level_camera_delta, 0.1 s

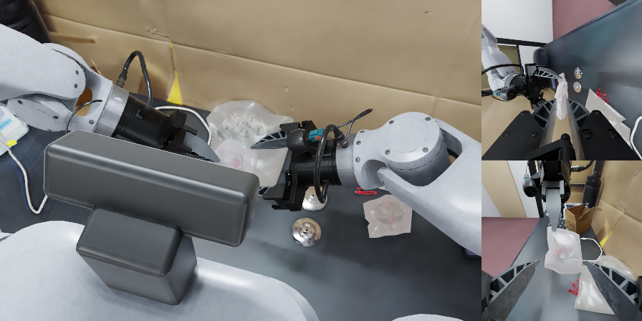R 17 692 365, -84 50 21, 24 1 97, 74. L -41 669 371, 85 50 -16, -49 87 12, 14. Camera 857, 0 88 48, 100 0 0

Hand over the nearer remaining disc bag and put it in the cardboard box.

R546494491499507499508 L476486510500498503486
